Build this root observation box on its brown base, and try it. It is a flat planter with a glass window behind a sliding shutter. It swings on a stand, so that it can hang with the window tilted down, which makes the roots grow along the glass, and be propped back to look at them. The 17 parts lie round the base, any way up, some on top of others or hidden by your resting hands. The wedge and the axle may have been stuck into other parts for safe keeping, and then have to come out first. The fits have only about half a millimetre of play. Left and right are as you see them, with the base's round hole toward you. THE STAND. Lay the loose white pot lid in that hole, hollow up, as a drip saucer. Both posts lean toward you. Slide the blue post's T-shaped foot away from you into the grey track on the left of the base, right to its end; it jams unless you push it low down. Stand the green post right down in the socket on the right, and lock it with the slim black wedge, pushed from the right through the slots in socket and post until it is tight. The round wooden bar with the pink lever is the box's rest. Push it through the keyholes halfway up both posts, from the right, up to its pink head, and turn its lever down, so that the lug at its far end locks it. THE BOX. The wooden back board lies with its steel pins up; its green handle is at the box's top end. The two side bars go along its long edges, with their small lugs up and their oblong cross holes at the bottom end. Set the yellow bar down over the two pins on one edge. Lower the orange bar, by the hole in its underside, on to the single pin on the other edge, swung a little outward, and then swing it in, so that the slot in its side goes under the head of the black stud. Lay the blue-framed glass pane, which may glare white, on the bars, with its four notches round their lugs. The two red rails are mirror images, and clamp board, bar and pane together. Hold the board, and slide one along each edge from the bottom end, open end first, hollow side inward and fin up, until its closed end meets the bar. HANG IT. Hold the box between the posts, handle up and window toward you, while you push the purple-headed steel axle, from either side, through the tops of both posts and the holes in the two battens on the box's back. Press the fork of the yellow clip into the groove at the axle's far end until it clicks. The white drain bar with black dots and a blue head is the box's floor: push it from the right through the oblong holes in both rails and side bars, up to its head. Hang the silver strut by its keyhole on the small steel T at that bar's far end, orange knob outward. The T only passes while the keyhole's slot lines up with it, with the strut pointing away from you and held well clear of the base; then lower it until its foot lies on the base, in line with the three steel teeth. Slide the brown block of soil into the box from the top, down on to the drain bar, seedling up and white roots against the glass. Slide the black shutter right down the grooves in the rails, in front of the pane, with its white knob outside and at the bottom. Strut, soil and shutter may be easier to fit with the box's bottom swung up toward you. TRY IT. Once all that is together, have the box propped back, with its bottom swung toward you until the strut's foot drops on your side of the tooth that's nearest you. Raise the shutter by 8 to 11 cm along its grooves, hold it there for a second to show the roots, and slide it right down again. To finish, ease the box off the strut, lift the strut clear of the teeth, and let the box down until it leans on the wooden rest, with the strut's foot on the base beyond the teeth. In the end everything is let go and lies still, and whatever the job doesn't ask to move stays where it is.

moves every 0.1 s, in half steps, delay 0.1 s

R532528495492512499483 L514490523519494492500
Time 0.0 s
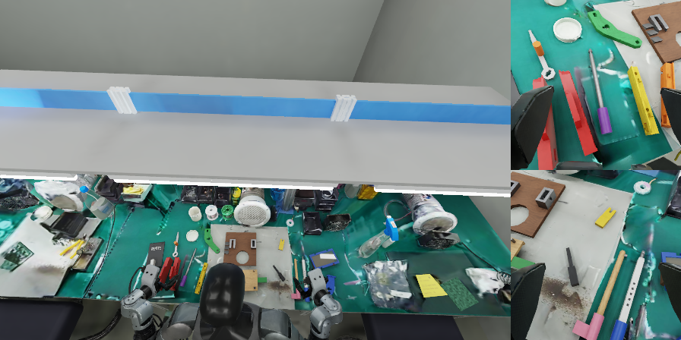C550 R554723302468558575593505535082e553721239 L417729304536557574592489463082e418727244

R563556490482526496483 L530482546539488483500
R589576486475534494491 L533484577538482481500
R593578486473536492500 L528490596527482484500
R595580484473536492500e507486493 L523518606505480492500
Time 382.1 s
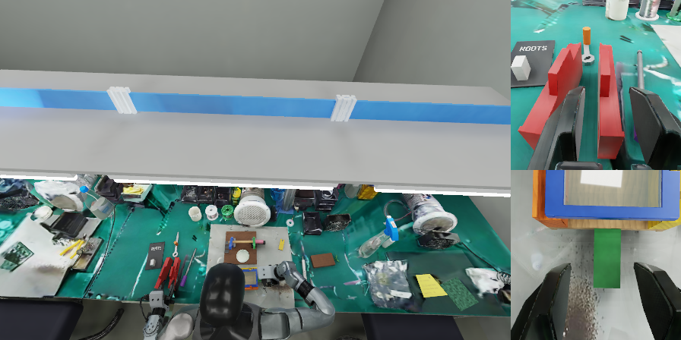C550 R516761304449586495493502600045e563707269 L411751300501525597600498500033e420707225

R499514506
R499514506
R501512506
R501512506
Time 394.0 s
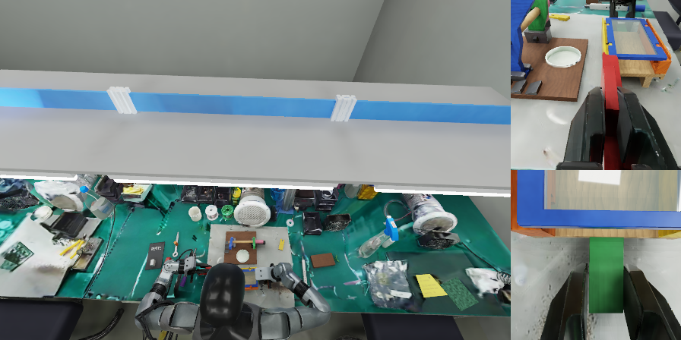C550 R513767305450587496494501600020e561711270 L456749311597524505505499400008e409720266

L506498499
L504498500e494488505
Le494490505
L502496502
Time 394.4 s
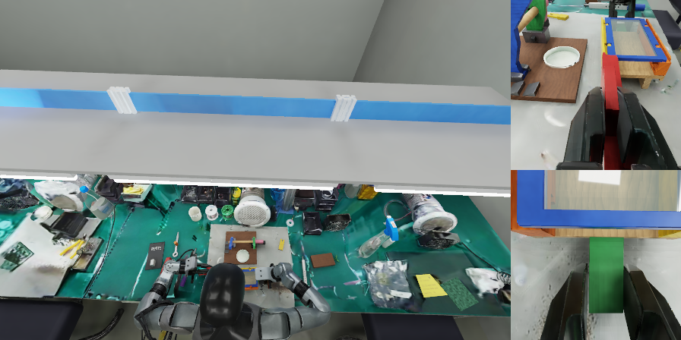C550 R513767305450587496494501600020e561711270 L457749311597525505505498400008e409719266

L503494506
L502494504
L503494506
L502496504
L502496504
L500496504
L500496504
L500494504
L500496504
L500496504
L500496504
L500496504
L500496504
L500496504
L500496504
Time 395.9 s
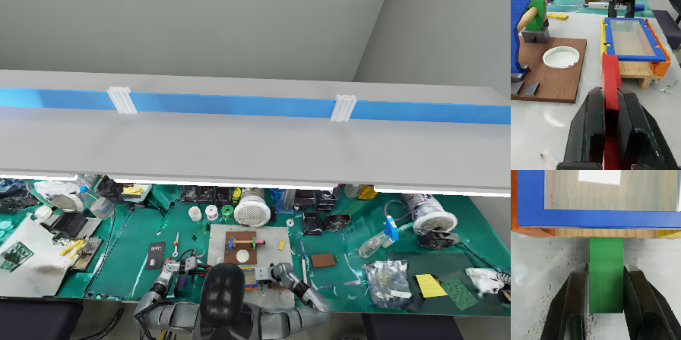C550 R513767305450587496494501600020e561711270 L457749311597525505505499400008e409718266

hold
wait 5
L500500502502498500492
hold
hold
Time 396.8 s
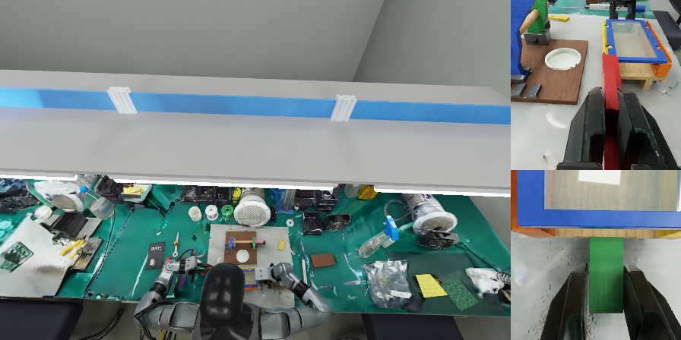C550 R513767305450587496494501600020e561711270 L457749311597524505505499400008e409718267

hold
hold
hold
hold
hold
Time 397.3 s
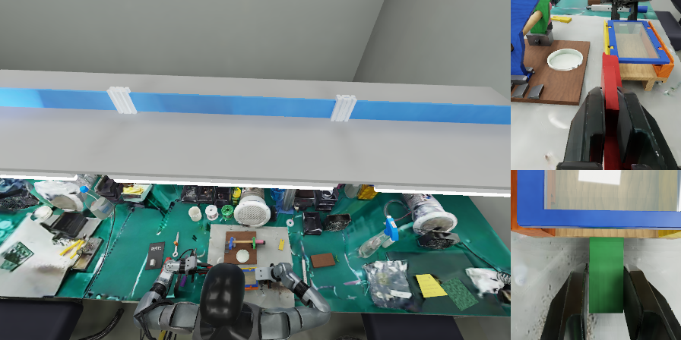C550 R513767305450587496494501600020e561711270 L457748312597524506506500400008e409719266

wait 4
L504500500
L506500499
L508500499
L508502499
L506502499
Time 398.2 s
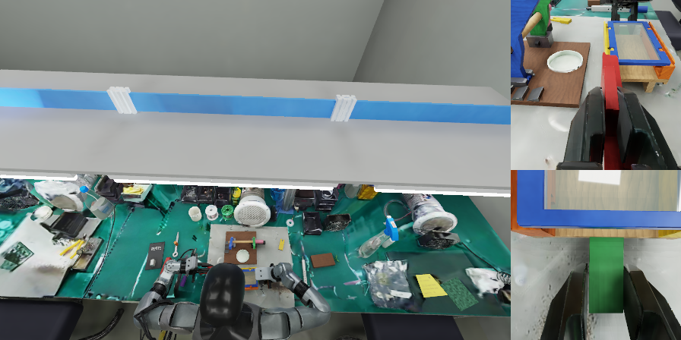C550 R513767305450587496494501600020e561711270 L458748312597524506506501400008e409719266

L506502499
L510502499
L508502499
L510502499
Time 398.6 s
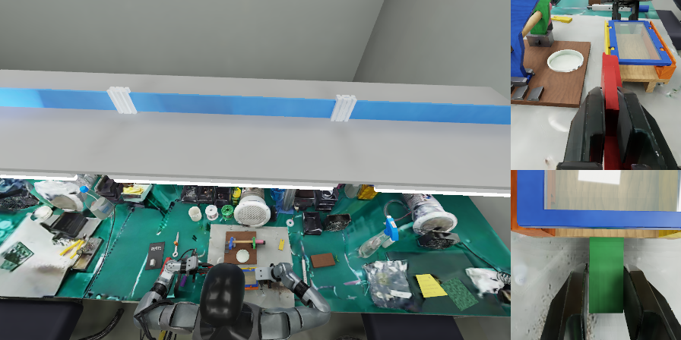C550 R513767305451587496494501600020e561711270 L459749312597525507507500400008e409719266

L512500497
L512500497
L508498501
L510498501
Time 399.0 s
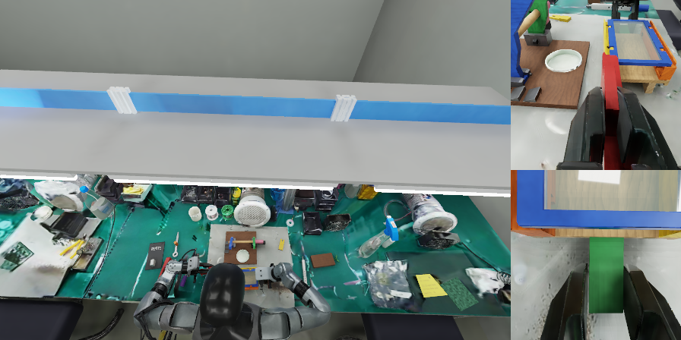C550 R513767305451587496494501600020e561711270 L460749312597525507507500400008e409719266

L508498501
L508498499
L510498499
L508498499
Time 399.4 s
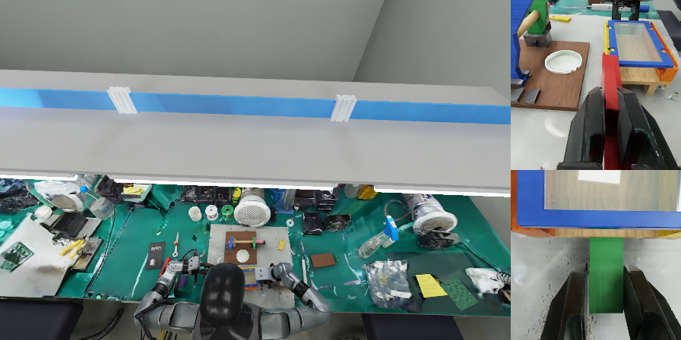C550 R513767305450587496494501600020e561711270 L461749312597525507507500400008e409719267

L506498499
L504498500
hold
hold
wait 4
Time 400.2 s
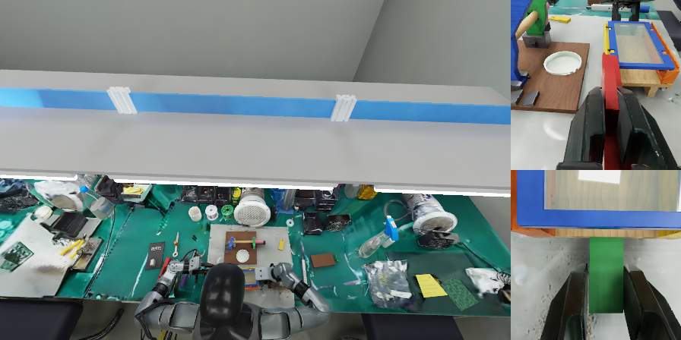C550 R513767305450587496494501600020e561711270 L461749312597525507507500400008e409719267

hold
L512500503
L522500502
L520500500
L520500500
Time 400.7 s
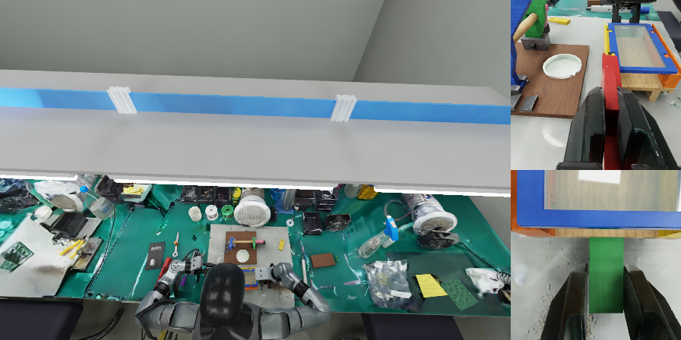C550 R513767305450587496494501600020e561711270 L464749312597524506507500400008e409720267

L520500500
L522500500
L520502500
L520502500
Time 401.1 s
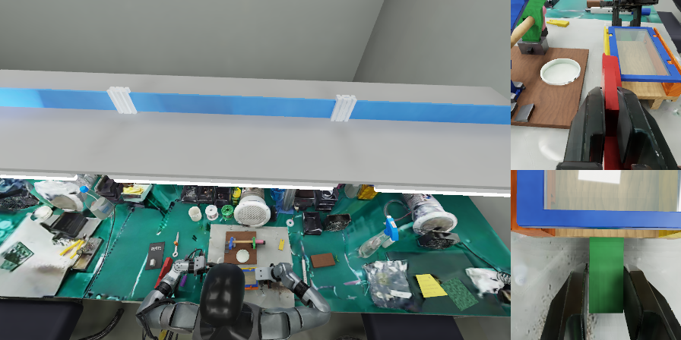C550 R513767305450587496494501600020e561711270 L467749312597524506506500400008e410720268

L518502500
L516502499
L514502499
L514502499
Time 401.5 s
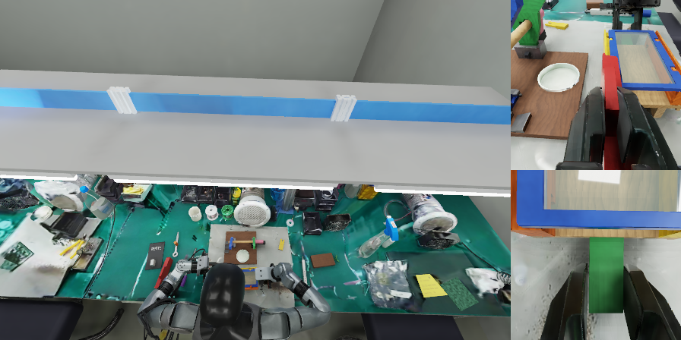C550 R513767305450587496494501600020e561711270 L470749312597524506506500400008e410721268

L512502499
L512502499
L510502499
L510502499
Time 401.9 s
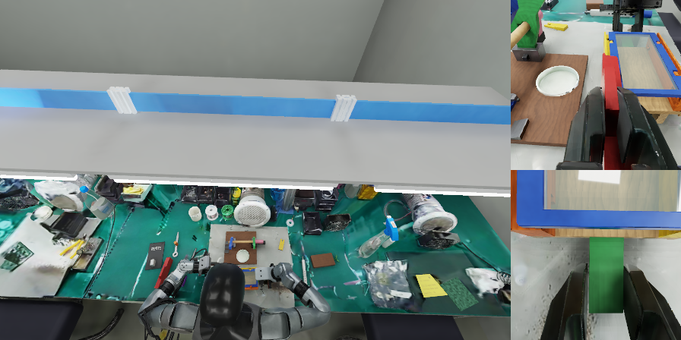C550 R513767305450587496494501600020e561711270 L472749312597524506506500400008e411722269

L508504499
L508502499
L508504499
L510504499
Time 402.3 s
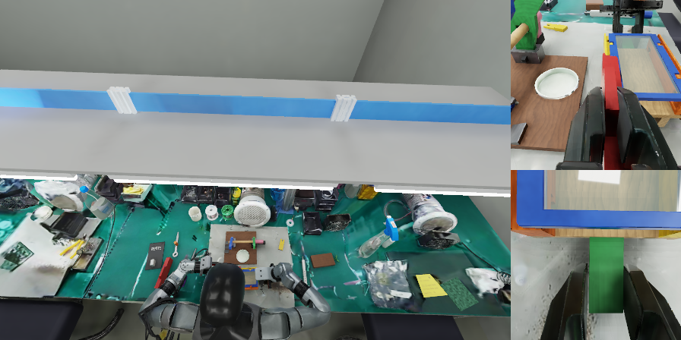C550 R513767305450587496494501600020e561711270 L473749312597524506506500400008e411722269

L510504499
L510504499
L510504499
L510504499
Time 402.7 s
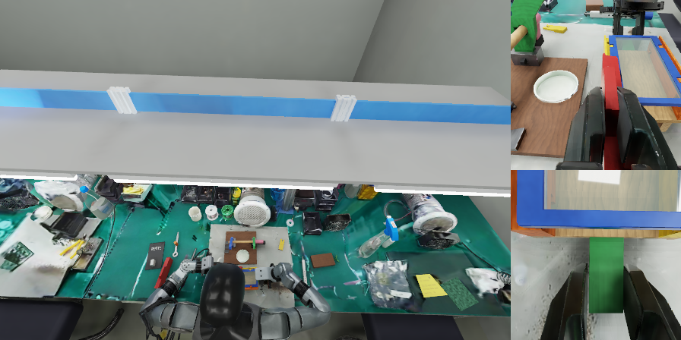C550 R513767305450587496494501600020e561711270 L475749313597524506506500400008e411723270

L510504499
L508504499
L504504498
L502504498
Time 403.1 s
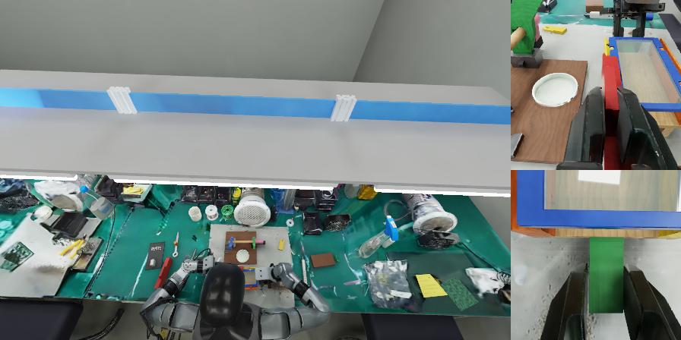C550 R513767305450587496494501600020e561711270 L476749313597524506506500400008e412723270

L500504498
hold
L500504498
L500504498
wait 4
L512502499
L522502500
L528502502
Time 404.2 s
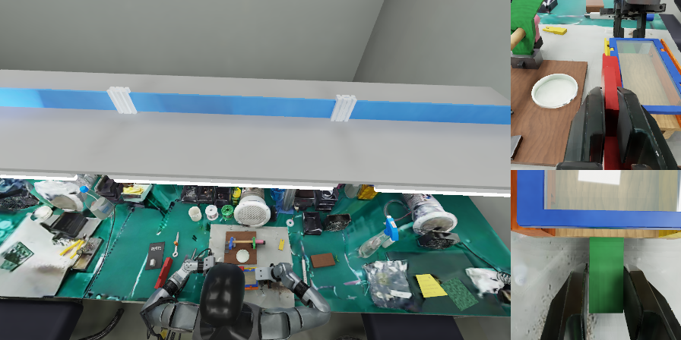C550 R513767305450587496494501600020e561711270 L476749313597524506506500400008e412723270

L528502502
L520502500
L518502500
L518502500
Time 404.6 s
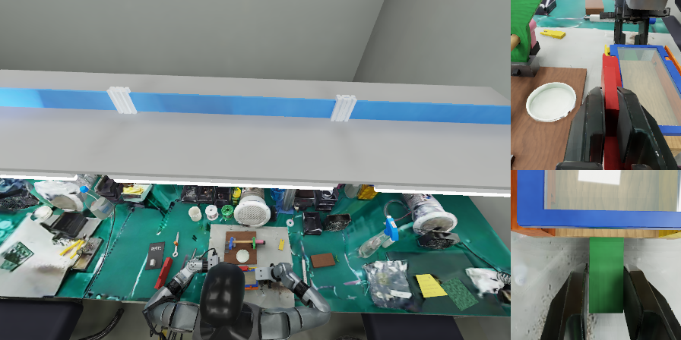C550 R513767305450587496494501600020e561711270 L482749313597524506506500400008e414725272

L518502500
L518502500
L518502500
L516502501
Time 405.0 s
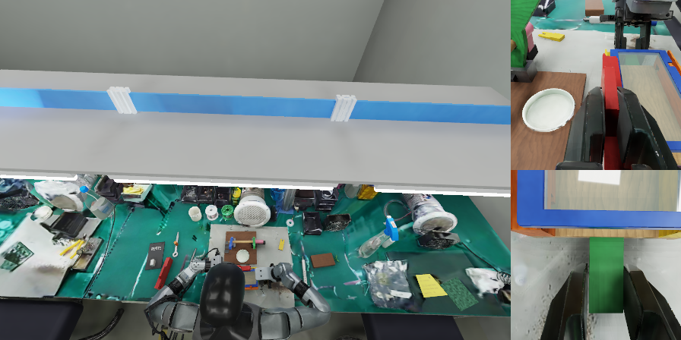C550 R513767305450587496494501600020e561711270 L485749313597524506506500400008e415726273

L514502501
L512502499498502500492
L512502499
L510502499
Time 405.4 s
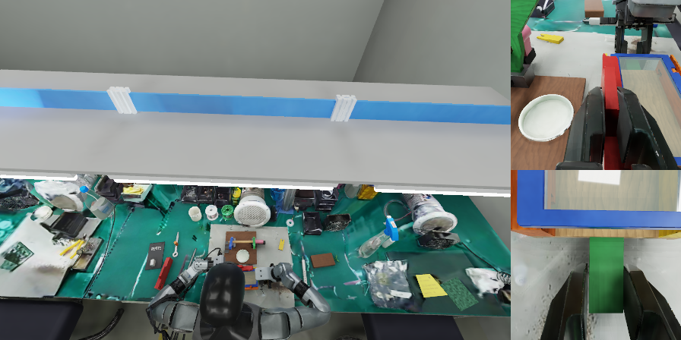C550 R513767305450587496494501600020e561711270 L487749313597524506506500400008e416727274

L510502501
L510502501
L508502499
L506502499
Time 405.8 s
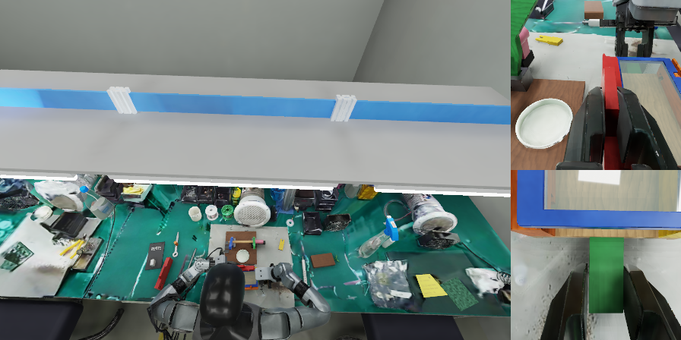C550 R513767305450587496494501600020e561711270 L489749314597523506506500400008e417727274

L506502499
L508502499
L508502499
L510502499
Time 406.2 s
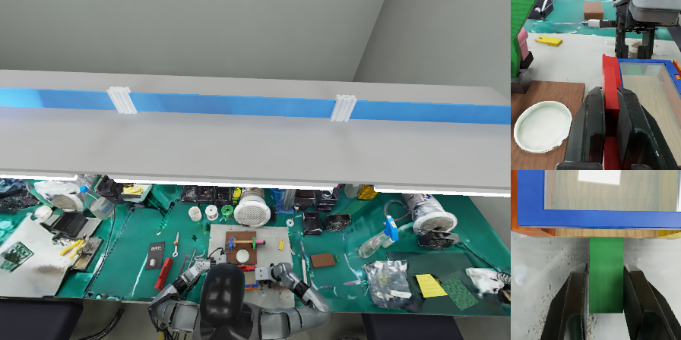C550 R513767305450587496494501600020e561711270 L490749314597523506506500400008e417728275

L510502499
L508502499
L508502499500500500492
L506502501
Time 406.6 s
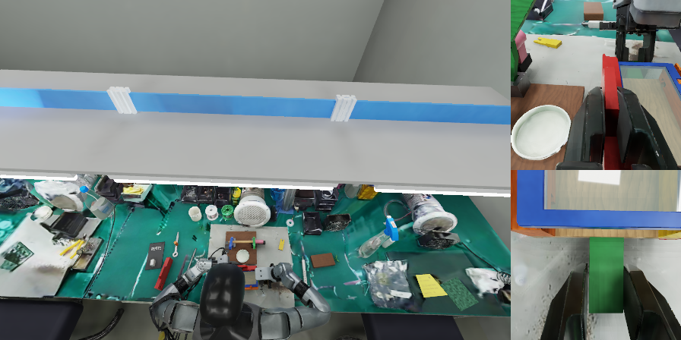C550 R513767305450587496494501600020e561711270 L491749314597523506506499400008e418728275

L506500499
L506502499
L506502499
L506502499
L504500500
L504500500
L504500500
L504502500
L506500499
L504500500
L504502500
L504500500
L504502500
L502500500500500500522
L500498500500500500522
L498498500500500500517
hold
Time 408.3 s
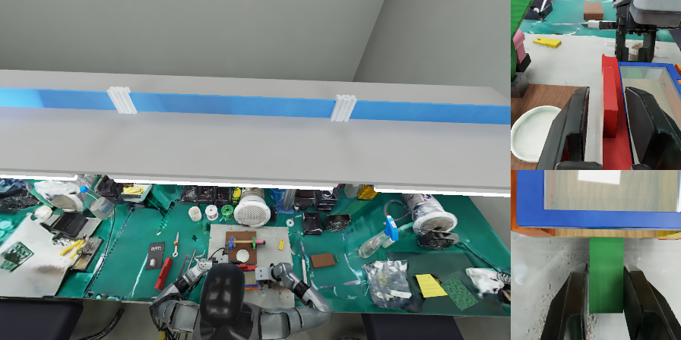C550 R513767305451587496494501600020e561711270 L492749313597523506506499400028e418729275

hold
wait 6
L490492499
L482484498
L476478498
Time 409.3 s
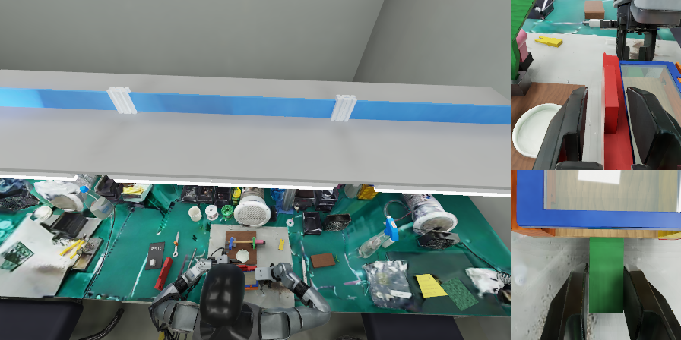C550 R513767305450587496494501600020e561711270 L490749314597524506507500400029e417728275

L478476498
L478476498
L478476496
L476474496
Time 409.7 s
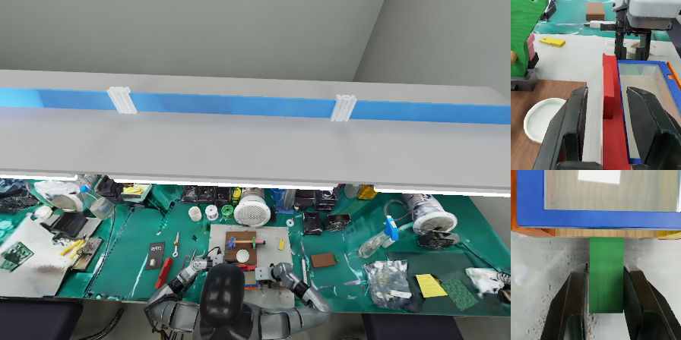C550 R513767305450587496494501600020e561711270 L486745313597525507507500400029e414724273

L476474498
L486482501
L496490500
L500496500
